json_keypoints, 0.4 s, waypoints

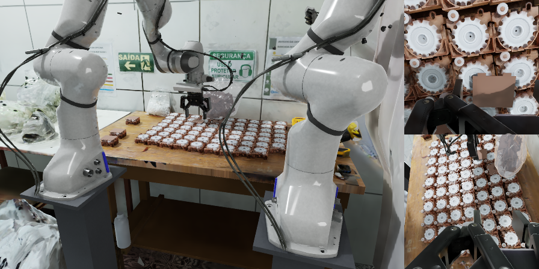R 603 -253 331, -13 70 -70, 97 -8 -25, 45. L 551 150 55, -1 -2 -100, 11 99 -2, 89. Camera -654 -278 450, 89 29 -35, 31 -95 0
{"right": {"points": [617.7, -337.0, 415.7, 571.3, -250.7, 339.3, 634.0, -255.7, 323.2]}, "left": {"points": [552.5, 152.4, 174.5, 557.3, 203.8, 53.4, 545.0, 96.0, 55.8]}}

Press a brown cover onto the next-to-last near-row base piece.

{"right": {"points": [617.6, -337.1, 415.8, 571.2, -250.8, 339.3, 633.8, -255.8, 323.2]}, "left": {"points": [554.2, 149.1, 164.0, 559.4, 203.1, 44.0, 548.8, 95.2, 44.0]}}
